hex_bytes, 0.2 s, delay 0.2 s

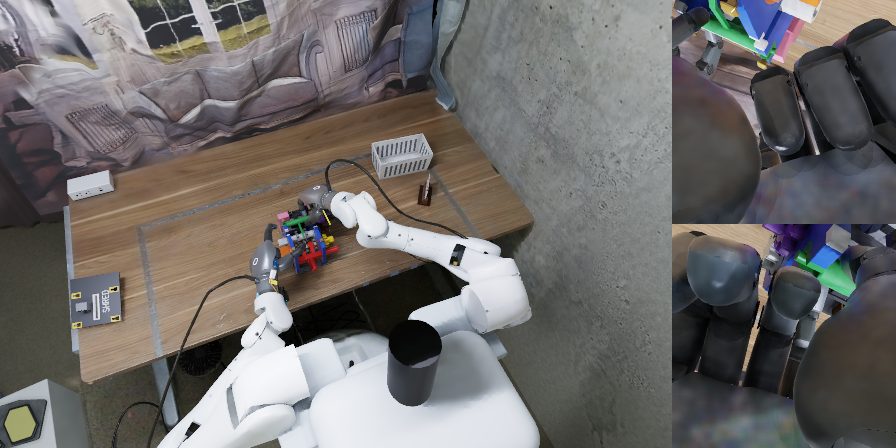R -93 1128 767, -17 98 -6, 21 -3 -98, 13, tips -45 -154 229, -44 -176 228, -8 -128 156, 13 -124 144, 20 -139 139. L -134 1083 654, 52 59 62, -79 6 61, 93, tips -70 123 226, -70 230 222, -16 144 139, 0 148 130, 17 150 127. Camera 1238, 0 83 55, 100 0 0

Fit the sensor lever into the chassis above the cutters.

7FF8057FC800800800ACD800800800800800800800800800800800800800800800800800800800800800007800800800800800800800800800800800800800800800
